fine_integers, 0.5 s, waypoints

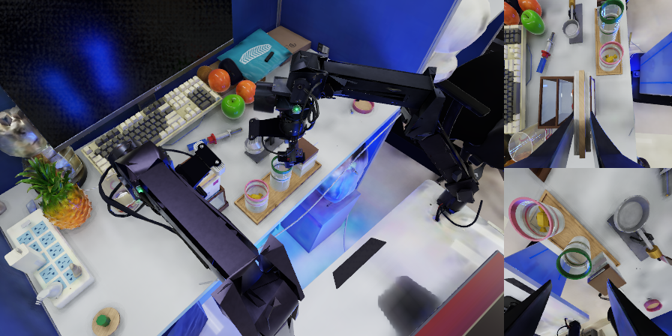R 335 5 138, 3 3 -100, 77 -64 0, 73. L 366 250 168, 20 -48 -85, -98 -10 -17, 20. Camera 18 368 766, 44 -35 -83, -62 -78 0
33525,466,13781,-28280,-13312,-555,7252,36589,24964,16831,20542,-19406,7276,1982

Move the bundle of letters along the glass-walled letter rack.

34785,-8684,16455,-28731,-12522,-513,8746,35639,24826,21129,20592,-19870,8175,0
